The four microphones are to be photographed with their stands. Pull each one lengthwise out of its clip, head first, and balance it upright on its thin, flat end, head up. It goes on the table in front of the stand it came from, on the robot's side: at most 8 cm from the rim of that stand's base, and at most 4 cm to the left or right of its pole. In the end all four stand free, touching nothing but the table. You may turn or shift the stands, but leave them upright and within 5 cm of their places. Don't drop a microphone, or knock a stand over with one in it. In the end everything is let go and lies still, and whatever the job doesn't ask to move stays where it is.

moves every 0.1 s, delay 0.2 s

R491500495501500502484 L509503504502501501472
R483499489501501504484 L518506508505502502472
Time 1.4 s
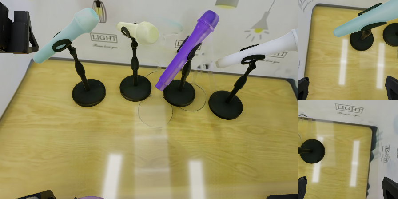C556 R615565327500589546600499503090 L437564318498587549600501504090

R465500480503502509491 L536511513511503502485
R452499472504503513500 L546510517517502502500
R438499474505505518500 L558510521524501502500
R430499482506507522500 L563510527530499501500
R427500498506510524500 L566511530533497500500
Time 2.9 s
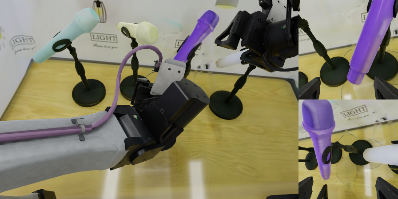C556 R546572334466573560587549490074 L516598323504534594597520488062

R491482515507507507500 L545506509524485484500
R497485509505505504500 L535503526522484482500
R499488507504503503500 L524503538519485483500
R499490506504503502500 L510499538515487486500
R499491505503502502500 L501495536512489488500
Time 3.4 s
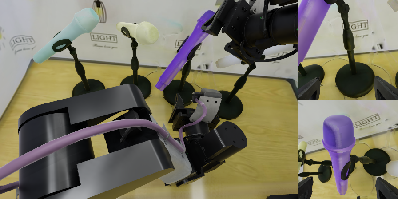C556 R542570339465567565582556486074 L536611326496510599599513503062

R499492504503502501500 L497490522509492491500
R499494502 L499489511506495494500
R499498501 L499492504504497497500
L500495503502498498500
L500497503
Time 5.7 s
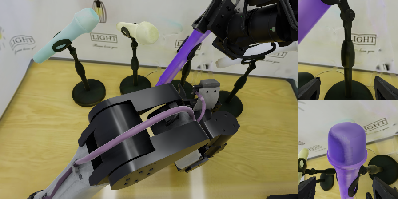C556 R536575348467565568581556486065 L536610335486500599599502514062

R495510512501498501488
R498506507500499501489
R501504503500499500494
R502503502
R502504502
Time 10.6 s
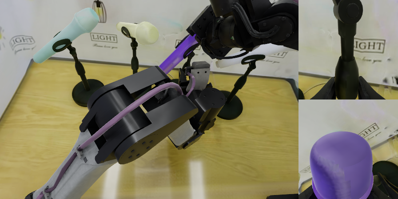C556 R536578352484565575575557467043 L533612351486501599599501514024

R527468514 L499503500
R533460518504503500490 L499503500
R542450523506504499490 L498503500
R550441528509504498490 L496504501
R557430534512505497490 L494504500500499497490
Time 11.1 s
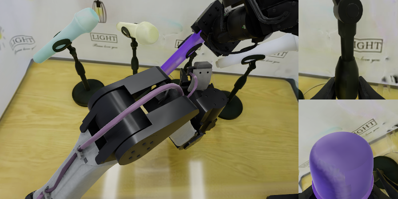C556 R538578351479572566575556464043 L535611351488501599599504512024

R563419541516506496490 L489505501500497496490
R568410547520507495490 L484506502500494496490
R557425536515505497490 L488503502500495498490
R541442528511502498490 L491503502500496500539
R531453525508500499490 L492503501500497501539
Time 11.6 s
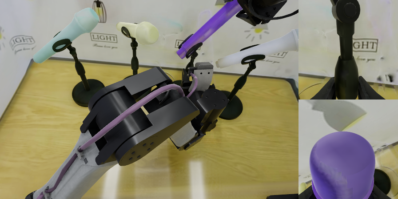C556 R561555362485569571575555463043 L535612350489501599599501511030

R521463520505498498490 L497502492500499501526
R515466515505496497490 L507500482
R503469500506495492490 L512498465500505500500
R494472488507494487490 L515496453500506499500
R479483473509494481490 L508491448499510499500
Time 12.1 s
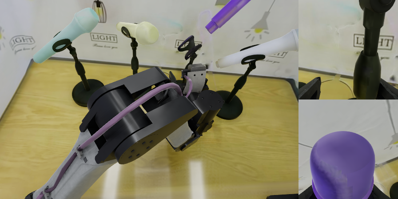C556 R571545366489568572578550464043 L530614348483502598598503517061

R466488461512494477490 L502483451498514496500
R461498455517496479490 L491480462495520495500
R465500456522499483490 L488482472492525495500
R469507466526502487490 L488490482488531497500
R467509476529503491490 L490497488485535500500
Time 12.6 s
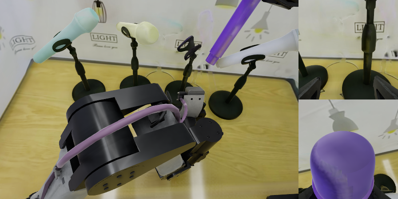C556 R556556343502569572597518481043 L522613328498509600600507501061

R463516482530504494490 L489503490484537501500
R461520483531503496490 L490506486483540502500
R461524482532503498490 L492510479483541503500
R461528481532503500490 L493512473484543504500
R467530487529504504490 L499512470486541505500
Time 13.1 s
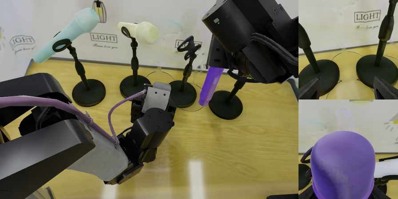C556 R544575330509553584600495492043 L507613327525527593596505473061

R472534493525505507490 L503514468487539505500
R481525500520506511490 L511511469490535504500
R486514505516506514490 L512510471492530503500
R489498507513506516490 L516506477495523502500
R490489506511504515490 L516502482497518500500
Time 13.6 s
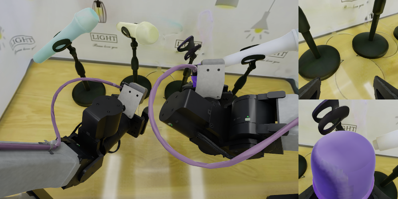C556 R537596324512535593599486493043 L499617321549541577584502446061

R491487504509504513490 L516497487499514499500
R492488503507503511490 L514494491501511498500
R493489503507503509490 L513493493502509498500
R493489503506503509490 L512492494502508498500
R493491503505502508490 L511492496502507498500
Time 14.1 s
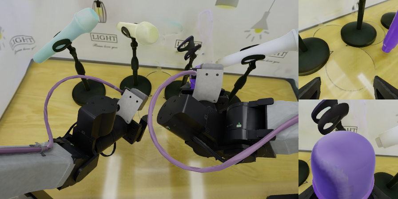C556 R536595324512532594599492491043 L500619317555546570578501438061

R494493502504501507490 L509493497502505498500
R495494502503501505490 L506495498501503499500
R496495501502500503490 L504496500
R498498500 L502496502
L501497502
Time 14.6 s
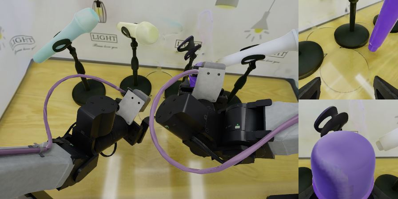C556 R535593325511527596599500488043 L502618316559544568575501434061

L501498502
L501498502
L501498502
L501498501
hold
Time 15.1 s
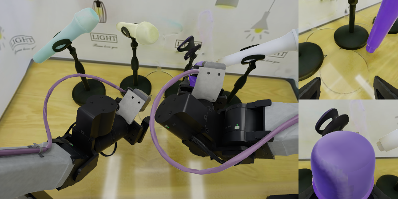C556 R534593325511527596599501488043 L503617317559543568575501434061

hold
hold
hold
hold
R500503500497500499490
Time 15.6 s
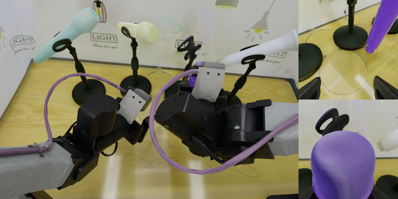C556 R534593325511527596599500488043 L503617316560544567575501433061

R500506500495500498490
R500507500495500498490
R501512499493500498490
R503517499492500497490
R502515499492500497490
R502515500494500498490
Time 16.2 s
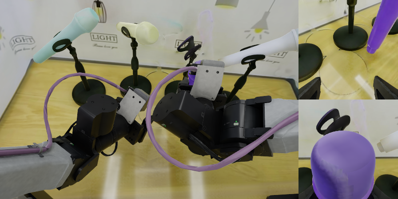C556 R534593325512530595599498488043 L503617316560544567575501433061

R502516500496500499490
R502514500497500500490
R502512500497500500490
R502511500497500500490
R503511500
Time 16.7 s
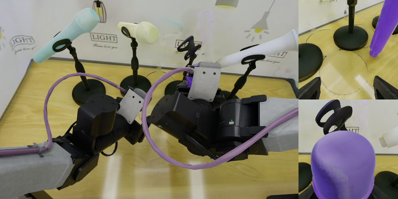C556 R534595325512532594599496489043 L503617316560544567575501434061

R503511500
R503511500
R502510500
R503508500
R503505500
R502502500
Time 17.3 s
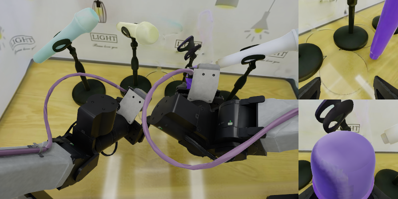C556 R534597324512534593599496489043 L503617316560544567575501434061

hold
hold
hold
R501499501500500499522
R501499500500500499522
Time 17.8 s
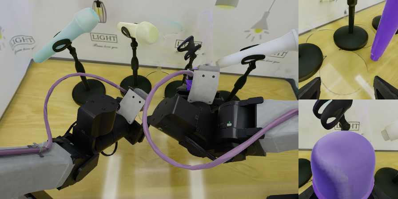C556 R534598324512535593599496489043 L503617316560544567575501434061

R500499500500500499517
hold
hold
hold
hold
hold
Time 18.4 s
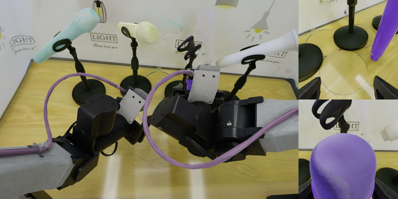C556 R534598324512535593599495489063 L503617316560544567575501434061

R498495490500500500511
R497491480500500501511
R495486467501500501506
R495483457
R504478459501503505500
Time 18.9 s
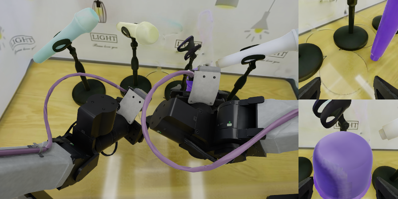C556 R533596320511536593599496490073 L503617316560544567575501434061

R516474466500506508500
R529470479499510514500 L509500497501500499500
R536466487498512519500 L518500494502499498500
R542464497497514524500 L534499488503498496500
R543462502496514527500 L542497485504495494500
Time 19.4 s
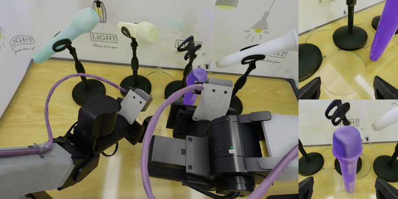C556 R534588308511538592599508485073 L506617315561543567574501432061

R546466510495516528500 L553491483506491492500
R548471516494517527500 L559484484508486490500
R551475522493518527500 L560480491511482489500
R553476525493518528500 L556481497512478488500
R551479524494517529500 L551484512513475489500
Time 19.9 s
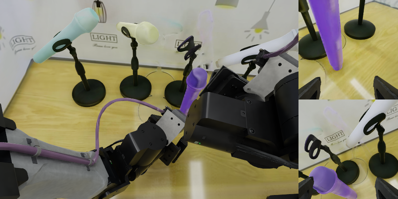C556 R551574314516546587585540464073 L532617302564537567572501430061

R547481521495515530500 L550487523514473490500
R539486515496510528500 L547488539515473490500
R533489511497507526500 L544490548515474491500
R522494506497503521500 L535493551514477494500
R514498504498501517500 L528496550513479497500
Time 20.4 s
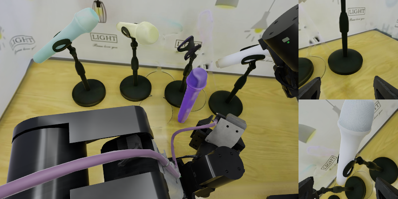C556 R574565324520555581553563444073 L560612308549516586587500450061

R503502502498498510500 L516499543511482499500
R497503500499497506500 L509503534508485501500
R494502499499497504500 L500508520505490504500
R495501499500497503500 L496510512503494505500
R496501499500497503500 L493512508501496505500
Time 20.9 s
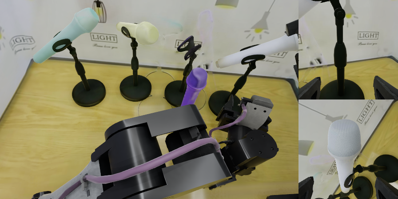C556 R578564325515559579544568441073 L572608322532500595595498468061

R497501499500498503500 L494513507500497505500
R498500499 L494514507500497505500
L495514507500498505500
L496513506500498504500
L497509504
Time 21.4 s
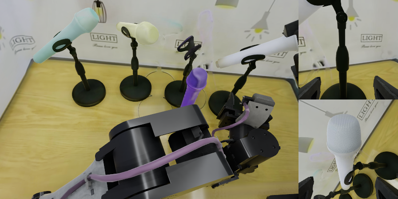C556 R577564325513560579543569441073 L571608323530500595595500470061

L499503501
hold
L501498499
hold
hold
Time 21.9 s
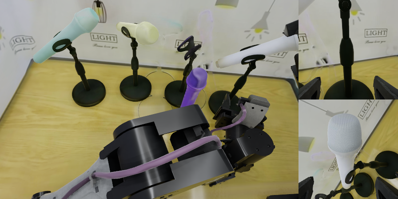C556 R577564324512560579543569442073 L570611324529501596596502471061

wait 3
R501505506 L503500509500500499495
R502509512 L505501519500500499495
R502514519500500499492 L508502530500500499491
R500515523501499499492 L508506537499500501494
R497516526501498500491 L510509534499501503491
R496517528501498500495 L512510529498503504494
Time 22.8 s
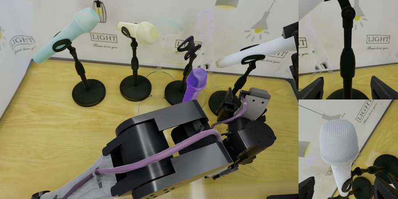C556 R580568328515560579542568440066 L571609332526498597597498474052

R494515526501497501493 L510511516498504504487
R494512524501497501495 L508511506498504504489
R493506517501497502487 L505511500498504504494
R493502511501497501489 L505510499498504503500
R493501506501498501494 L505509499498503503500
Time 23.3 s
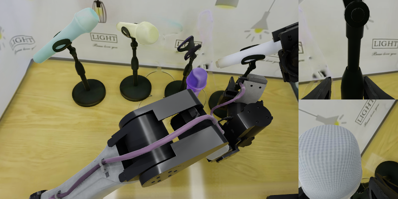C556 R581574337516560579543568440054 L573609339525498597597499475036

R494502504 L504509499498503503500
R495503503 L503507500499502502500
R495503503 L502505500
R496503502 L501503500499501500475
R497502501 L500501500500500500475
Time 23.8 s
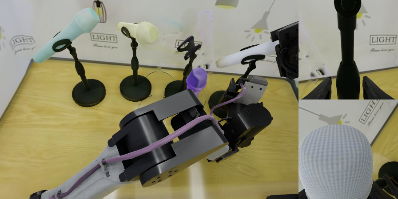C556 R580574338514559580543569441048 L574611339528500596596501472036

L499498501500500499486
L499498501500500499488
L499498501500500499488
L499498501500500499488
R500500500500500500473
R500500500500500500473
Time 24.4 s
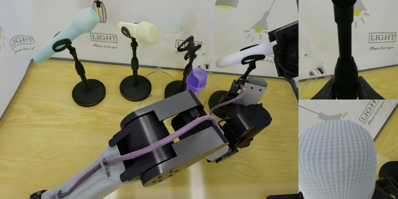C556 R580575338514559579543569441048 L574612339528501596596502472024

R500500500500500500484
R500500500500500500485
R500500500500500500485
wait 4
R505496499 L500501500
R509491498 L500503499
R516484496 L500503499
R524477494 L500502499
R534469492 L500502499
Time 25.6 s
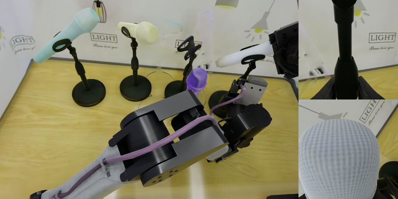C556 R580575338513560579543569441037 L574612339529501596596501471024

R541461490502502499490 L497503500
R550451489504503497490 L495503500500497500490
R550449487504501497490 L495503500500497501490
R544456487502499498490 L495503500500497501490
R539460488501497498490 L495503500500497501490
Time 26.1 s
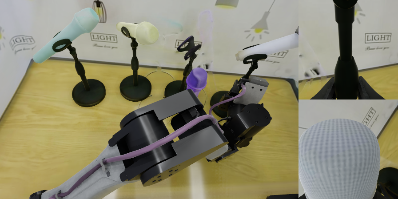C556 R597563336516560578541568439037 L576612339532501595595500468024

R533461488501496498490 L496503499500497501539
R529461488501495498490 L496503499500497501539
R516464487498494495490 L496503489500499501526
R506468486496493491490 L497503479
R491481486492492485490 L493501463500503502500
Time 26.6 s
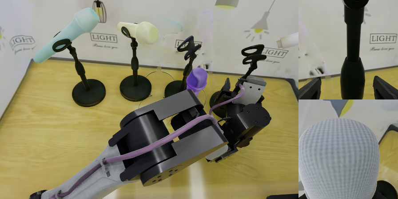C556 R612551333519560578541567438037 L573612339527501596596500473061

R483495484490492480490 L493492452500504500500
R476510484491492475490 L484478440499510498500
R477518485494494472490 L476464436498515495500
R477529488497496470490 L463457440496521494500
R476536490500497470490 L461458443494526493500
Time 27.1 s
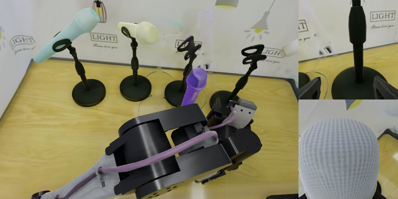C556 R598553329519564574568546443037 L560618319533509594594510466061

R475538492505498471490 L458465453494529494500
R472535495510498474490 L459473458493532495500
R471534494514497477490 L458479474494532497500
R471533493516495479490 L455482491494531498500
R475534488517493481490 L461483506496528499500
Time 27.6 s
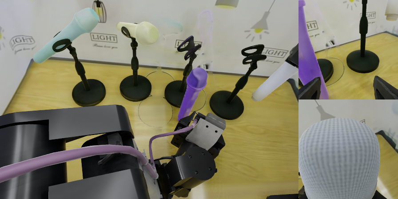C556 R582576323530558576589513456037 L534609306556517581582504442061

R478535484518491483490 L468488510497528502500
R486537485517492488490 L484493504497527504500
R492538488516494493490 L493498497497525506500
R497528496514498498490 L505502487498522505500
R498519502512501502490 L511504484498518504500
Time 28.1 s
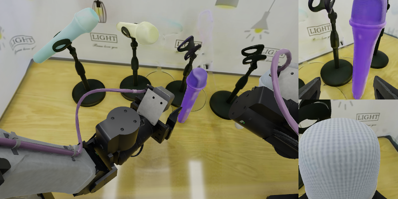C556 R575597316527545585596495472037 L517603316567518572573500432061

R497503505511502504490 L512502485499514502500
R498494505509503504490 L510499489500510501500
R499489504508502503490 L508497492501508501500
R501489503507502501490 L506496493501506501500
R502489502506502500490 L505495495501505500500
